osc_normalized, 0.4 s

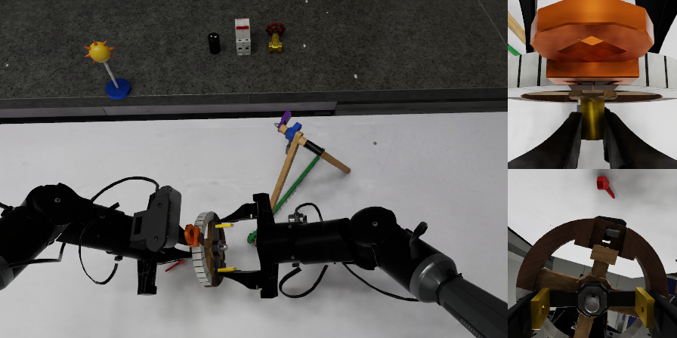R 248 13 164, 11 86 -50, -96 -3 -27, 74. L 250 71 154, -1 -71 -71, -100 2 -1, 16. Camera 91 -23 710, 48 -2 -88, -5 -100 0

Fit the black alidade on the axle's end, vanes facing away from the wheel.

[0.000, -0.004, 0.002, 0.003, 0.003, 0.006, -0.88, 0.000, 0.000, 0.000, 0.000, 0.000, 0.000, 1.00]
